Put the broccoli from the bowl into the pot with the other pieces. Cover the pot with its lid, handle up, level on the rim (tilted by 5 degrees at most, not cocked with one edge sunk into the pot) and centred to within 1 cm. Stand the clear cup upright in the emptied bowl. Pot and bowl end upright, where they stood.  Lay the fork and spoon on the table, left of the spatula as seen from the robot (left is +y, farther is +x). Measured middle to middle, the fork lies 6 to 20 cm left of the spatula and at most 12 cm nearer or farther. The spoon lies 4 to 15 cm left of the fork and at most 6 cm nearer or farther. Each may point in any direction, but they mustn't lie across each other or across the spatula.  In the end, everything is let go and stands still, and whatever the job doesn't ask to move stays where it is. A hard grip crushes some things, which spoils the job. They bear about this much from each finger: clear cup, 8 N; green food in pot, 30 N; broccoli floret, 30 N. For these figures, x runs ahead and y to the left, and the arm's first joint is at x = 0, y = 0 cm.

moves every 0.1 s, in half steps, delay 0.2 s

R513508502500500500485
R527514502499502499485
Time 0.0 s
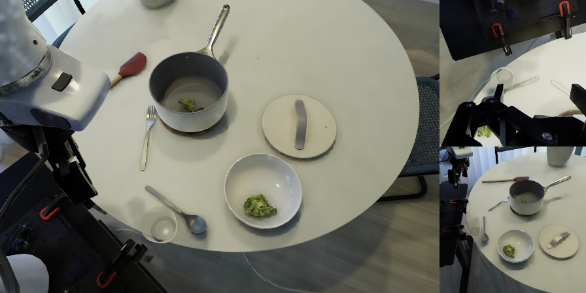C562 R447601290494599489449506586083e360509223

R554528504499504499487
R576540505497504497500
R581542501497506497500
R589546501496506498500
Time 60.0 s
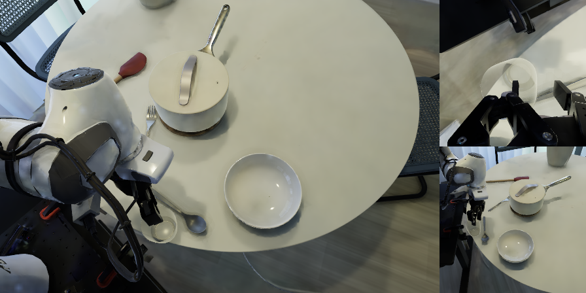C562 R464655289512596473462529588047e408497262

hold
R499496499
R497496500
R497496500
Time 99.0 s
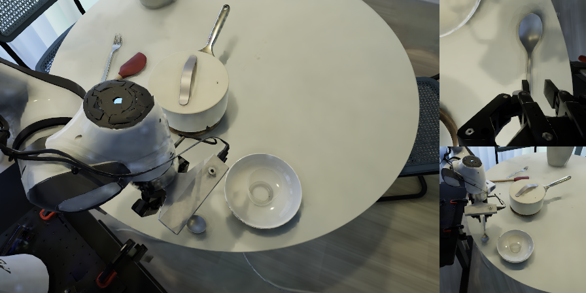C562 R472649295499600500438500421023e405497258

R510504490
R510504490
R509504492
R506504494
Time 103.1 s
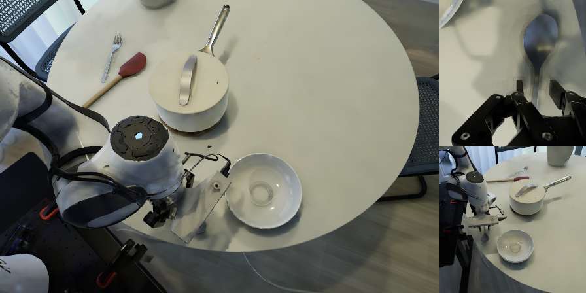C562 R474665294500600500441500419036e424503267

hold
hold
R497500500500500500464
R497500500500500500464
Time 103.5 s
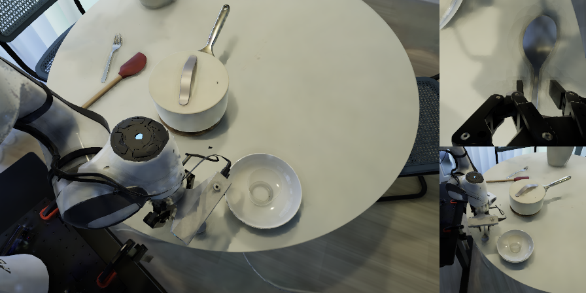C562 R474665294500600500440500420036e424503267

R499500501500500500467
R499500501500500500477
R499500501500500500486
R499500501500500500493
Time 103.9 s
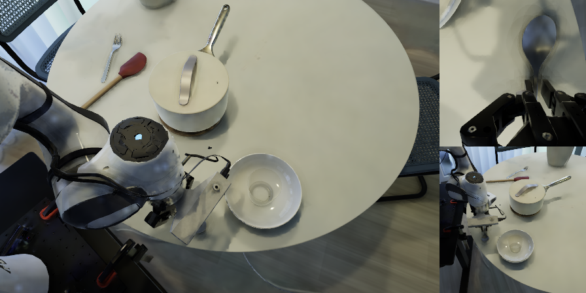C562 R474665294500600500440500420011e424503267

R499500501500500500493
R499500501500500500493
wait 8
R500484500
R500470500
R494434508
R490400518
R470380550500504500493
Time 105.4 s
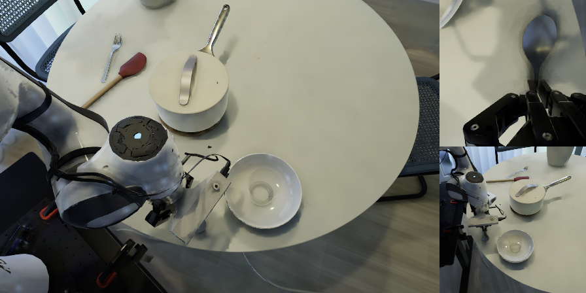C562 R474664294500600500440500420007e422502266

R454370579500508500493
R441394592500512500493
R437422590500514500493
R441446583500516500493
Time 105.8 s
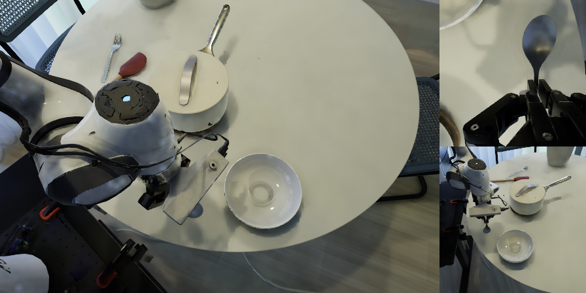C562 R471652301500600500439500421007e410498262

R456468555500512503493
R460480557500514503493
R462486564498518504493
R457486580498522504493
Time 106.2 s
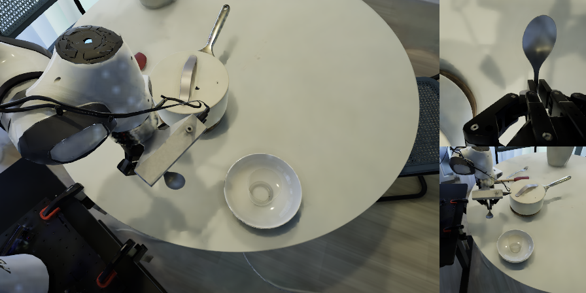C562 R463644314501600500434501425007e401496260

R466488568498516504493
R466492574500518506493
R464498578500520506493
R460500588500522506493
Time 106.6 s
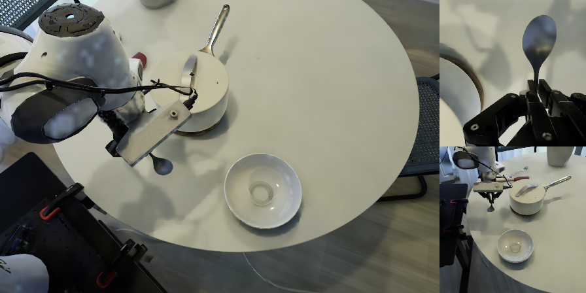C562 R458643323502600500428502431007e400496262

R467502576498516507493
R466502577497516506493
R465502580497518506493
R462502588496522504493
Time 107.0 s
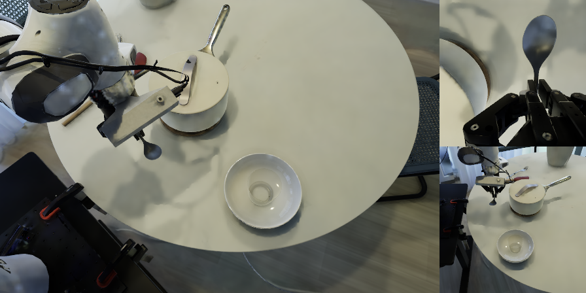C562 R452643333502600501421502438007e401497265

R470502573496516504493
R468502577496516504493
R468502580496518504493
R462502588497520503493
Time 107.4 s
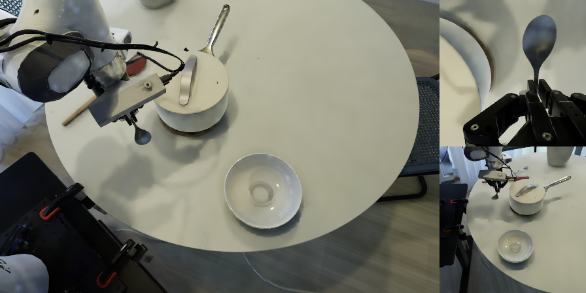C562 R446644344501600502416502446007e404498269

R470502573497516503493
R467502576496516504493
R467502578496518504493
R464502590496520504493
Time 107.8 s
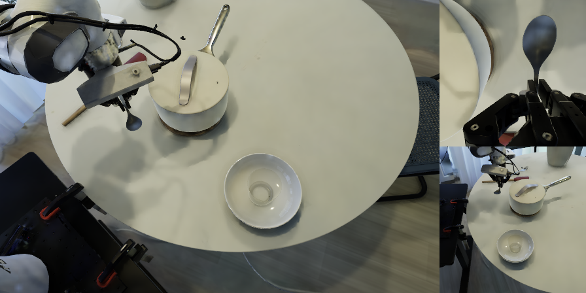C562 R441644354501600502411502454007e407500274

R471502574496514504493
R468502577496516504493
R467502581494518503493
R461502590496520501493
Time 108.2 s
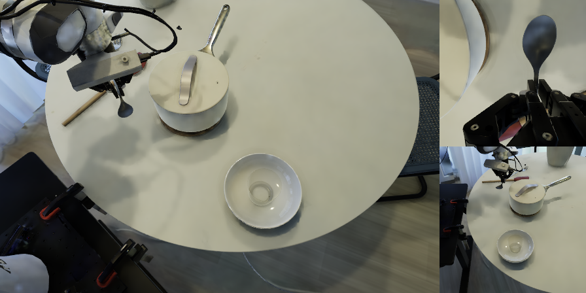C562 R436645364501600502407501463007e409502279

R468502574496514501493
R470502576496516501493
R473502579496518501493
R471502588496520501493
